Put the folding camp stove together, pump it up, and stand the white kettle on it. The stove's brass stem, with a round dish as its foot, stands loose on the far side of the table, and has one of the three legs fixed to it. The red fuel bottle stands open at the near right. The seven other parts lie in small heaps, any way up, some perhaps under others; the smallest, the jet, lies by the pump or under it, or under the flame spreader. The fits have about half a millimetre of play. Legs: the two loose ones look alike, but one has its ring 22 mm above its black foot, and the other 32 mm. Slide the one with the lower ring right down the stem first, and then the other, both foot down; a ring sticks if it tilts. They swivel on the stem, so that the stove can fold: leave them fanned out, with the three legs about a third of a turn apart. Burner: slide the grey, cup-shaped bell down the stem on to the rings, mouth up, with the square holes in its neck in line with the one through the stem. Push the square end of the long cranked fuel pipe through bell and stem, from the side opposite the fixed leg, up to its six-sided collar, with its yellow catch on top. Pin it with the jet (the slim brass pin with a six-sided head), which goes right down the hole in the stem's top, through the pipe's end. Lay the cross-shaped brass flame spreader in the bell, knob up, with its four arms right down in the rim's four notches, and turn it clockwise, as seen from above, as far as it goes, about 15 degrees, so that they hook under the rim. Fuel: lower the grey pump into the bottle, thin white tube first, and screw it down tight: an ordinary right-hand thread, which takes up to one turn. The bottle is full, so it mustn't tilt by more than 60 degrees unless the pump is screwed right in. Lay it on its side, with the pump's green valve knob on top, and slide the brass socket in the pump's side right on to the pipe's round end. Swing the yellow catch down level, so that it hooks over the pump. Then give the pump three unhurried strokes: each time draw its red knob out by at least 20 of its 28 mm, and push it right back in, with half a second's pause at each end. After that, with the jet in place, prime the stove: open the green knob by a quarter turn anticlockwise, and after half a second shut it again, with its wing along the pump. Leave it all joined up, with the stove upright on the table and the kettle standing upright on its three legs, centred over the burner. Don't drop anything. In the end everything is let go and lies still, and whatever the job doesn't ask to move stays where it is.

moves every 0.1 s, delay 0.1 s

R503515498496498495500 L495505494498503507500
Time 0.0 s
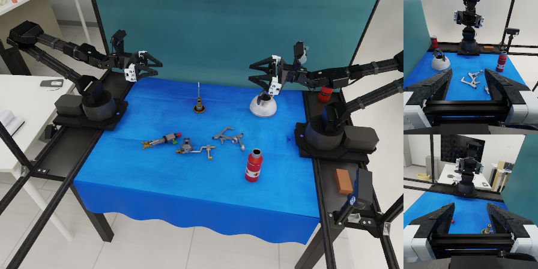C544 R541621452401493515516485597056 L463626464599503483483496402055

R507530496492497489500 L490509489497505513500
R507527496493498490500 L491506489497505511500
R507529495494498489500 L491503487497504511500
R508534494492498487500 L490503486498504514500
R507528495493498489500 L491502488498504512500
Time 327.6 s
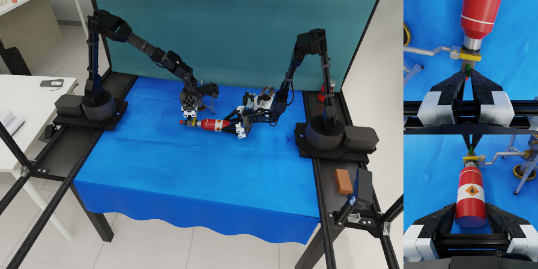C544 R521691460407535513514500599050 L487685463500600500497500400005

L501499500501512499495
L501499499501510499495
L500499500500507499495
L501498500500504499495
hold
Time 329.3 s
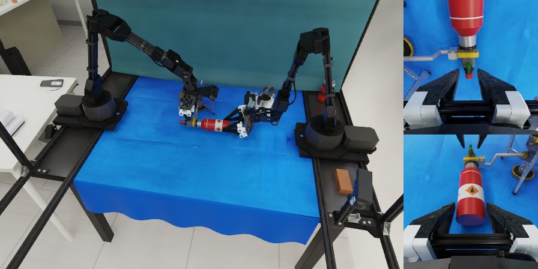C544 R524688459407535513514500599055 L487683463499600500483500401030

R518486499 L502485500
R514489501 L502492500
R511493500 L502496500
R510494501 L502497500
R510495501 L502498500
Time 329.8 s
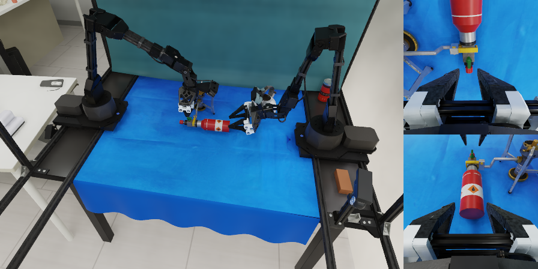C544 R528683458407535512513499599055 L487680463499600500483500401030

R509494501 L502497499
R506497501 L502497499
R505499502
R503500502
R504500502
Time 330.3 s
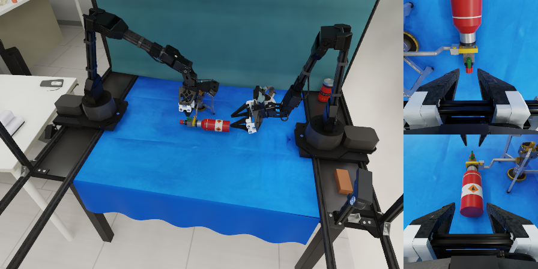C544 R530682458407535512513499599055 L487679463500600500483500401030

R503500501
R503500502
R502499502
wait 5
R500489500 L499489499
R500477499 L499478499
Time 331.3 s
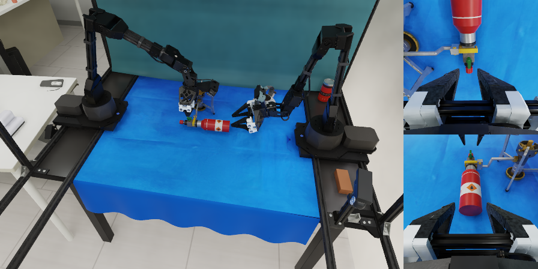C544 R531681458407535513514500599055 L487678463500600500483500401030

R503477502505500497500 L499477504500499495500
R506482506509500494500 L497483506499499489500
R510489509513500490500 L493492511498497484500
R512492513516500488500 L490499515498496482500
R515494515516500486500 L490503518498495480500
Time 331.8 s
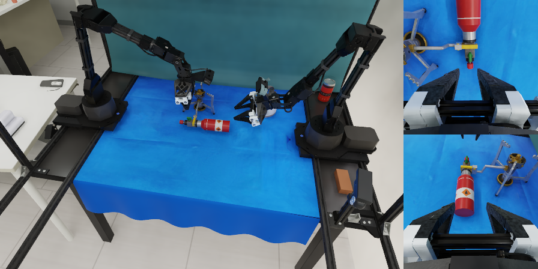C544 R534673461411542518512484598055 L486670465518598498485501401030

R516494517516500486500 L489504518498495480500
R515492518515499485492 L488505518498495480500
R514490519514499485492 L487505518498494480500
R514488521512499484494 L487505519498494480500
R515488521511498483500 L487505519499494480500
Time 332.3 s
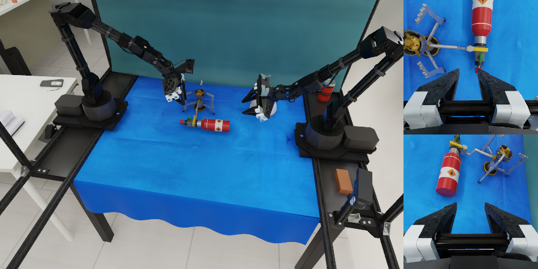C544 R543671468423557528502459591048 L482668472550586497492502400030

R516487522510498482491 L486506519499494481500
R516486523509497482492 L486507520500494481500
R516486523506495481495 L485508520500494481500
R516486522502496481500 L485507521500493481500
R516486521498495482500 L483508521500493482500
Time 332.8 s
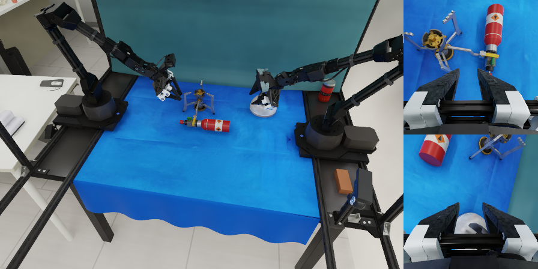C544 R553667477441574532482450584039 L478667479576565502501502400030

R516485521497494482500 L483507522501492482500
R516485522494493482500 L481508523502492482500
R515487521492492483500 L481507524502492482500
R515488520489490485500 L480509524502491484500
R514488519487490486500 L480509523502491485500
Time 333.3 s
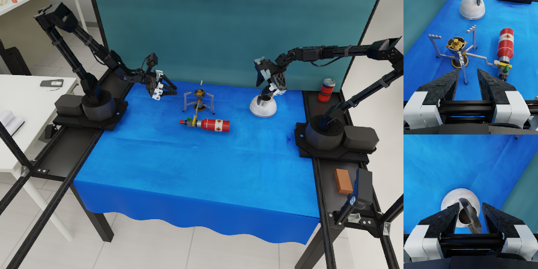C544 R562663485461590518458465583039 L472665488592537513513501401030

R513488518485489489500 L485511514501494492500
R511489516485489491500 L489511509501497498500
R506491511489493496500 L492513502500499503500
R504493510490493498500 L492513502499499504500
R503492510490492499500 L493513500499500504500
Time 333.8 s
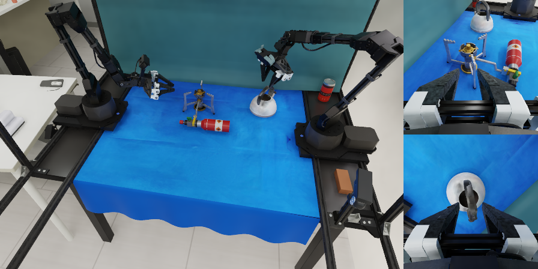C544 R568659490473596497443486581039 L470665492595527517518501402030

R503493510490493499500 L493513501499499504500
R502493508492494499500 L495509501500499503500
R500497507494495500500 L497505501
R500500507494495501500 L498503500
R500503507494495501500 L499502500
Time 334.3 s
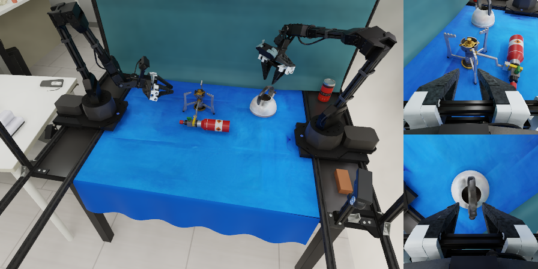C544 R571659492476596483436497577039 L469668492594530518518501402030

R500503506494495501500
R499502505495497501500
R498499504497498501500
R496498504
R495497503
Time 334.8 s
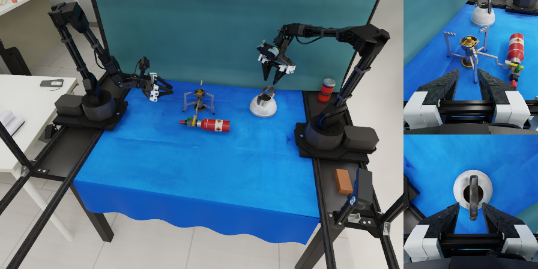C544 R572660493477595477433501574039 L468668492594530518518501402030

R496497503
R496497503
R497498502
R498498502
hold
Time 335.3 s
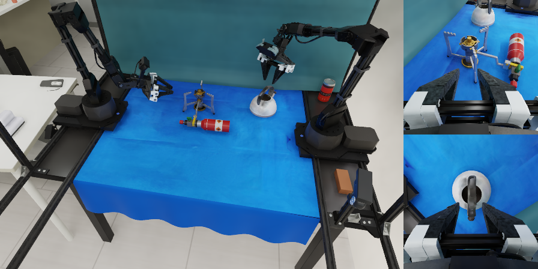C544 R571660494476594477432501574039 L468668492594530518518501402030

hold
hold
hold
R500507500
R499514500
R499513499500500501500
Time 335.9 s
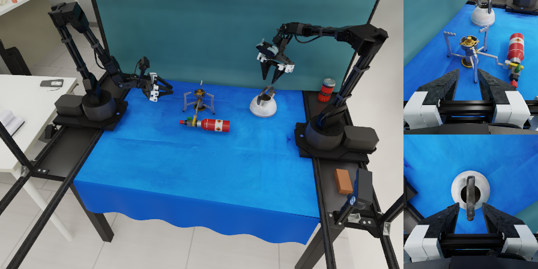C544 R571661495475594478432500574039 L468668492594530518518501402030

R500514497
R500514495
R501513496
R501512496
R501512496
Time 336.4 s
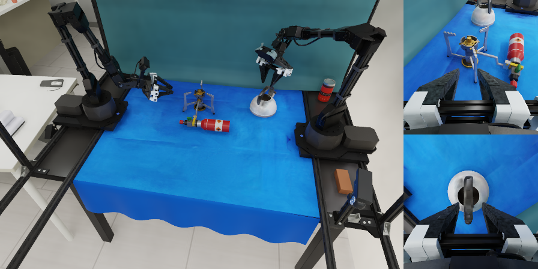C544 R570665495474594478432499574039 L468668492594530518518501402030

R501510495
R501509495
R500510495
R500509495
R500507495
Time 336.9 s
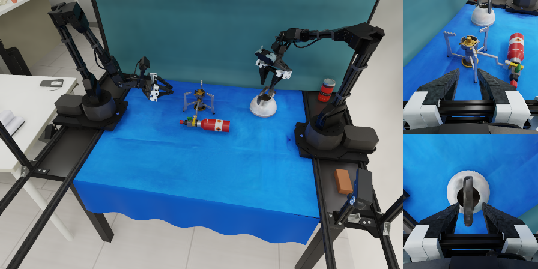C544 R570668495474594478433499574039 L468668492594530518518501402030

R501505494
R501504495
R501504495
R501504495
R500503496
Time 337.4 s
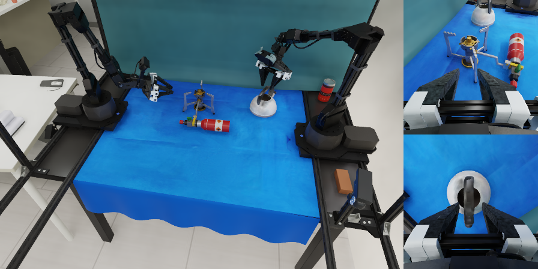C544 R571668495475594478433499574039 L468668492594530518518501402030

R499502496
hold
hold
R500500499499500500461
R500499500500500500461
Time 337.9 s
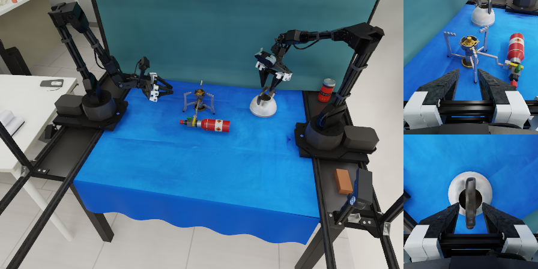C544 R570669494475594477433500574025 L468668492594530518518501402030

R500499501500501500475
R500499500500500500483
R500499500500500500483
R500499501500500500483
R500492501
R500484501
R499470502
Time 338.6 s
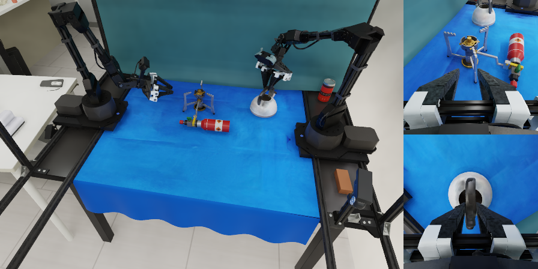C544 R571668493476594475432502574018 L468668492594530518518501402030

R499459503
R499469502
R500483503
R499492503
R499494503
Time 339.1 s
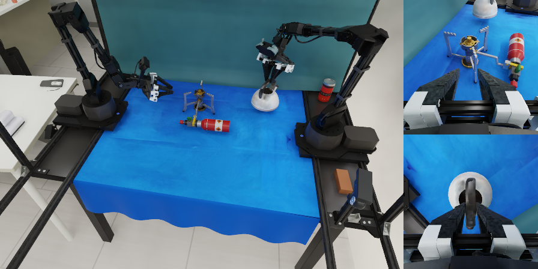C544 R571659493476594475432502573018 L468668492594530518518501402030

R499494503
R499494503
R500496502
R500498501
R500498501
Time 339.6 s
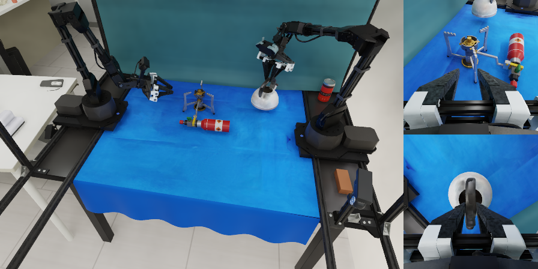C544 R570658494475594477432500574018 L468668492594530518518501402030

hold
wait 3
R491479501500502500490
R482457502500504500490
R468448502500508501490
R460449500500512500490
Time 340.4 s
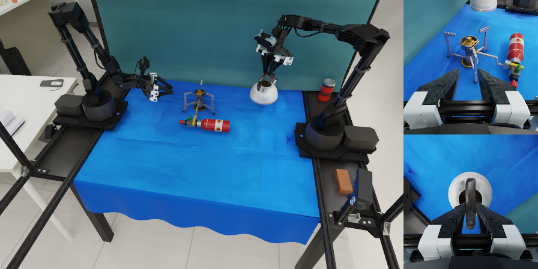C544 R566646495474594479438500579018 L468668492594530518518501402030

R457462500500513500490
R458475501499513500490
R463483502499512500490
R462486503499513500490
R460489503499515500490
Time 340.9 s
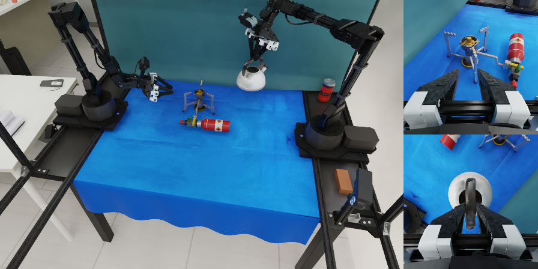C544 R549632496470594485459501591018 L468668492594530518518501402030

R464492502500512500490
R462495502500512500490
R460496503500515500490
R465497503500512500490
R464499503501512500490
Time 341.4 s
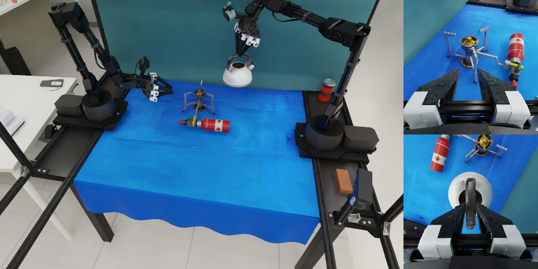C544 R534629497468594492481502598018 L468668492594530518518501402030

R460499504501515500490
R465501502501512500490
R464502501501512501490
R461503503500514501490
R465503503501512501490
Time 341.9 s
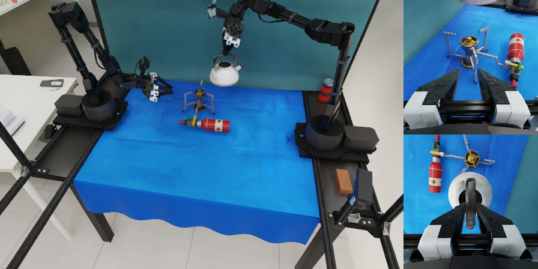C544 R519629499468595500505502600018 L468668492594530518518501402030

R464505503501512500490
R462506503501513501490
R463507501501512500490
R474504500501507500490
R480506500501504501490
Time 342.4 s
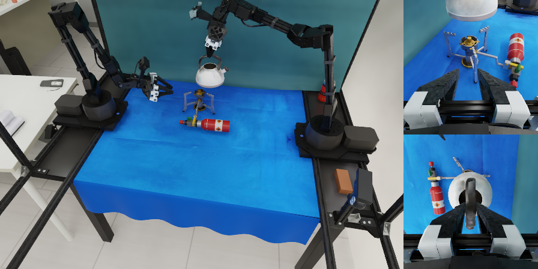C544 R505632500469595506524502597018 L468668492594530518518501402030

R484508502502503501490
R485510502501503501490
R486508499
R488505499501501501490
R489503499
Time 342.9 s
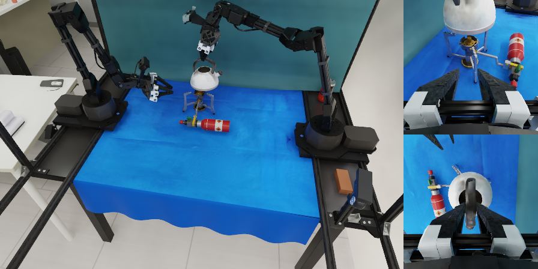C544 R500636501470595507528502596018 L468668492594530518518501402030

R490504499502501501490
R490503499
R489503499502501502490
R491502499
R494500499
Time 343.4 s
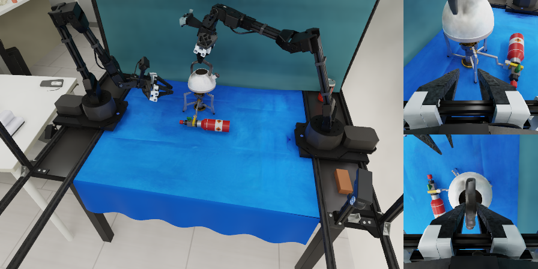C544 R498639501470595508531502595018 L468668492594530518518501402030

R496497499
R496497499
R496497498
R496497498
R497498499
R498499498
hold
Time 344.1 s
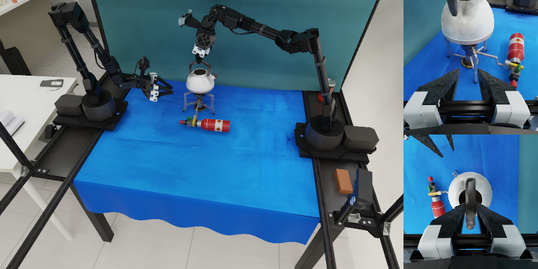C544 R496639500469595509530501595018 L468668492594530518518501402030

hold
hold
R500502499
R500505498
R500507497
R501508496500500500490
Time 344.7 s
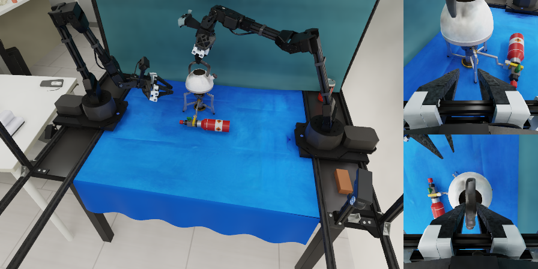C544 R496640500468594509530501595018 L468668492594530518518501402030

R502508496
R502505496501500501490
R503500496
R503497496
R504498497
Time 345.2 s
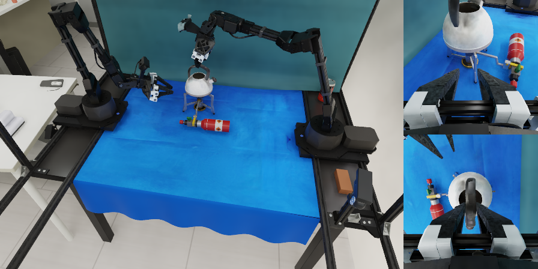C544 R495643500468594510530500595018 L468668492594530518518501402030

R504498498
R503498497
R503498498
R502498499
R502497499
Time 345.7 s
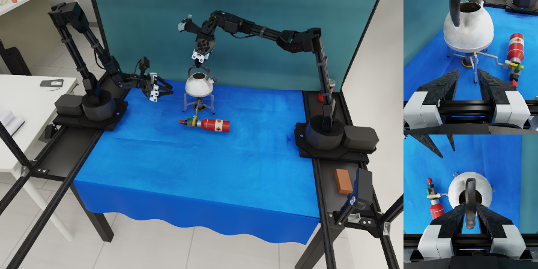C544 R496643499468594510530500595018 L468668492594530518518501402030

R501497499
R501498499
hold
hold
hold
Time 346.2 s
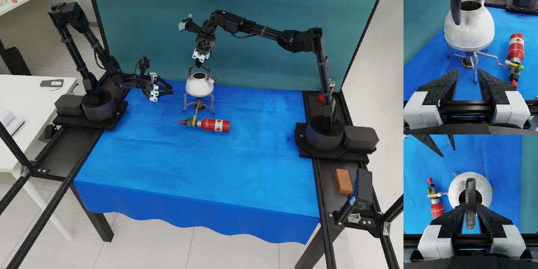C544 R496643499468594510530501595018 L468668492594530518518501402030

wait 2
R500502500
R499504500
R499506500
R499506500
R499506501
R499506500
R499506501
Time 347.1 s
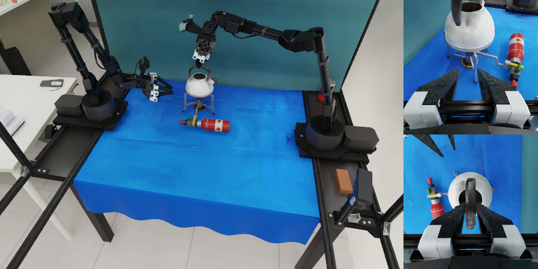C544 R496643499467594510530500595018 L468668492594530518518501402030

R499506500
R499506501
R499506500
R499506501
R499506501
R500505501
R500506500
R500505501
R500500500500500500490
R500500500
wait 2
R500501500500500500520
R500500500500500500520
R500500499500499500516
hold
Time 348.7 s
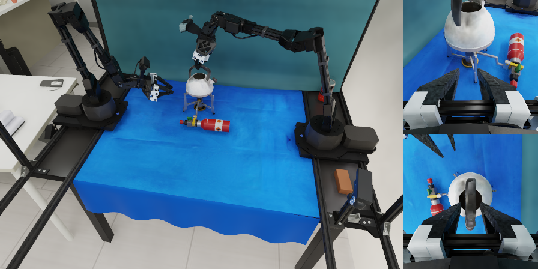C544 R496643499466594510530500595036 L468668492594530518518501402030

hold
hold
hold
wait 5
R504482499
R508464497
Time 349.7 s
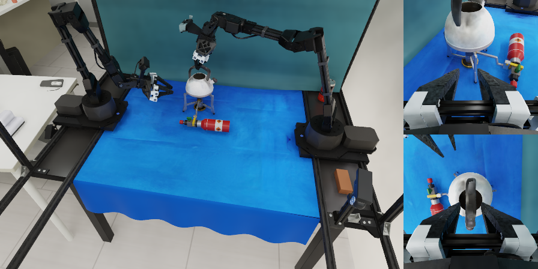C544 R497643498467594510530501595036 L468668492594530518518501402030

R509450497
R510444498
R512441498
R512442498
R508464500
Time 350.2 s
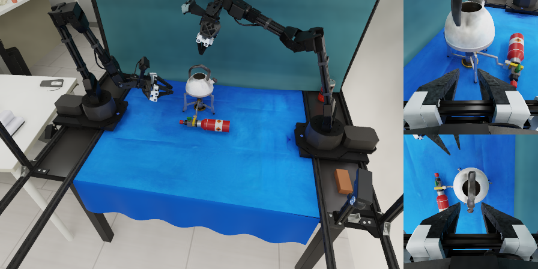C544 R501620496466594510528500596036 L468668492594530518518501402030

R504487502
R500499504
R499501505
R499501504
R500500504
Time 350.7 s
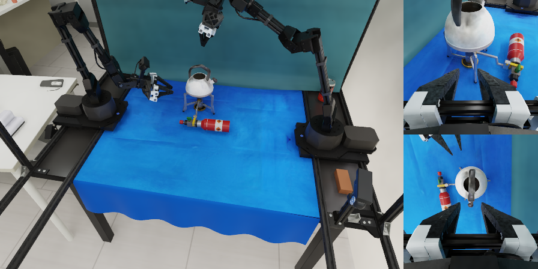C544 R502616496466594510529500596036 L468668492594530518518501402030

R500502504
R500500503
R500501502
R501500502
hold
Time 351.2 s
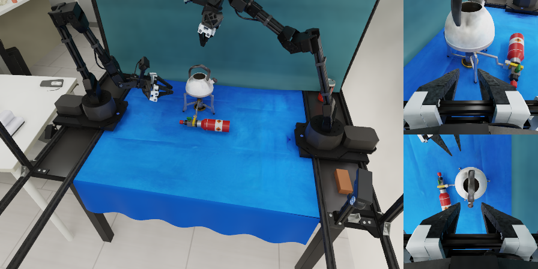C544 R502617497466594510529500596036 L468668492594530518518501402030

hold
hold
hold
hold
hold
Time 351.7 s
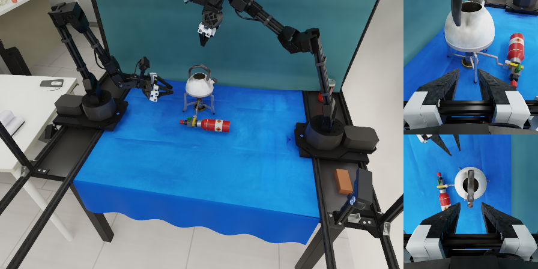C544 R502617497466594510530500595036 L468668492594530518518501402030

hold
hold
hold
hold
hold
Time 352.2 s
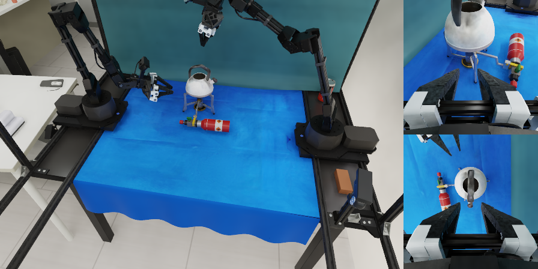C544 R502617497466594510530500595036 L468668492594530518518501402030

hold
hold
hold
hold
hold
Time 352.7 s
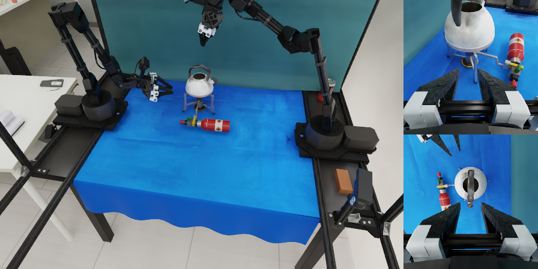C544 R502617497466594510530500595036 L468668492594530518518501402030

done
